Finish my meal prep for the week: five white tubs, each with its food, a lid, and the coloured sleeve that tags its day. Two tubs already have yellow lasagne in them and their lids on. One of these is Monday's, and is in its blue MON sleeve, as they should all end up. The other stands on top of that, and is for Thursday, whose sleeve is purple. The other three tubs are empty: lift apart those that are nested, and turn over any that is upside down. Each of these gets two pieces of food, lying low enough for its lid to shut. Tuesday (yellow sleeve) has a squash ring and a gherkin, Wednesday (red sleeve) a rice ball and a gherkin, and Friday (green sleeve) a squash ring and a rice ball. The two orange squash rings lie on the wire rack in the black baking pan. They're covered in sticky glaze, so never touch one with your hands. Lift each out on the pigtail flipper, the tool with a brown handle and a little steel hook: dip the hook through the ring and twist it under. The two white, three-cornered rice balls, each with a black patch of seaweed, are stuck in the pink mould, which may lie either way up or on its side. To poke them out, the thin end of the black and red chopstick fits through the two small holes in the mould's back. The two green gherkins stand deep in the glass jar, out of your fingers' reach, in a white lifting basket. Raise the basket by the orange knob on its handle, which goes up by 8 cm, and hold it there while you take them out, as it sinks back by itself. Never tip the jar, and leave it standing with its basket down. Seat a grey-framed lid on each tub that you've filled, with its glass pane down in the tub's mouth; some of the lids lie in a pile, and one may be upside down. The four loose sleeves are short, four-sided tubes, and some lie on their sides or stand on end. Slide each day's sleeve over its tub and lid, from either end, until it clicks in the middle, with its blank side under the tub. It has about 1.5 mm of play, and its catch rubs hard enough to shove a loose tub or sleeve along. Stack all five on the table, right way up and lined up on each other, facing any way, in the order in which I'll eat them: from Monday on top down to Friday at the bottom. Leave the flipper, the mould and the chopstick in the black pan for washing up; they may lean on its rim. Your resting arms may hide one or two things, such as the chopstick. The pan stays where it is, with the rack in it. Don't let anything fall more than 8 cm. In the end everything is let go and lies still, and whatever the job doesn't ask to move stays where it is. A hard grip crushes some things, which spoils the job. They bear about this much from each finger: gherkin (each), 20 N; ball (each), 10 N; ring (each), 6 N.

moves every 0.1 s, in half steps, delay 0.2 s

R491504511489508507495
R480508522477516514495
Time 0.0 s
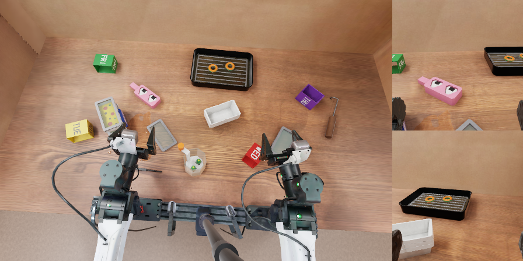C569 R567668309491501600600502509095 L456672319519507598598499481096

R481504532468526521500
R500478536474540525500
R508466537479548526500
R506470538479550528500
R500472538477548528500
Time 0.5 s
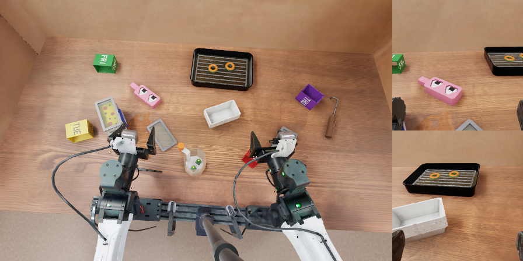C569 R559675314495527596599511502090 L456672319519507598598499481096

R496474539477546530500
R490470541481544532500
R484470542483542534500
R478470542483540534500
R472472545483540534500
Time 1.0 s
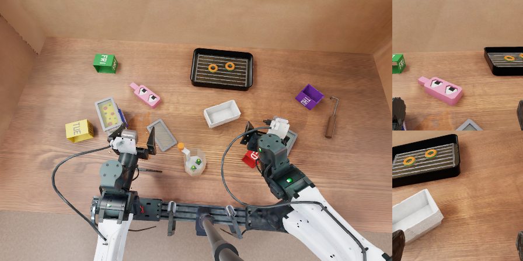C569 R556677320513552584595518474090 L456672319519507598598499481096

R470476545483538534500
R469474547483538536500
R467478548481538534500
R461482548481536536500
R459486548481534536500
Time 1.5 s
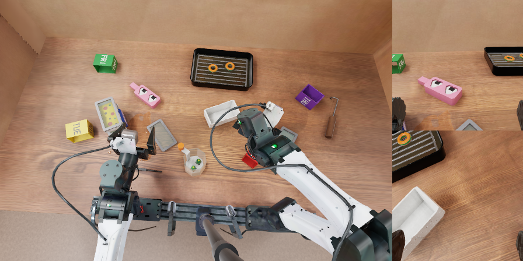C569 R552678326522573565584519449090 L456672319519507598598499481096

R459490548480534536500
R461492548477536534500
R459494548477536534500
R459496548477534534500
R459496548475534533500
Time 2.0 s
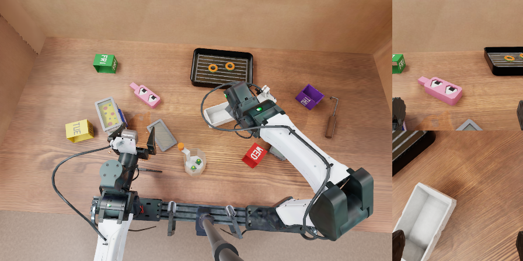C569 R545679332521588542568517429090 L456672319519507598598499481096

R458500546473534533500
R456502547473534533500
R458506544475532533500
R460506542477530528500
R467504535482524524500
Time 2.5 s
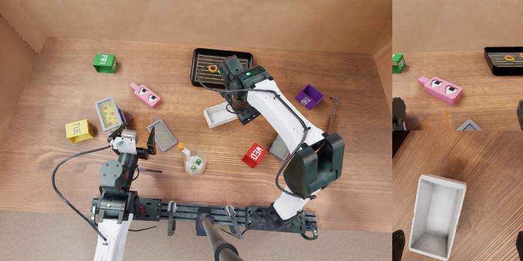C569 R539680339512598517550508414090 L456672319519507598598499481096

R473508529490518519500
R478510524493514515500
R484510520493512513500
R486512521493512511500
R488514521493512509500
